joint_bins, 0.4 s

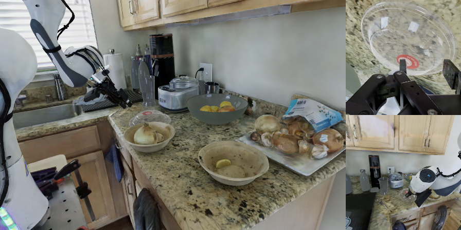R joints 77 30 -27 -121 -56 152 86, 447 429 102, 60 -16 -79, -21 91 -35, 52. Camera 122 -482 412, 51 78 -37, 83 -56 -5

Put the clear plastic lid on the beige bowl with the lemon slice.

101 134 132 136 151 148 123 180
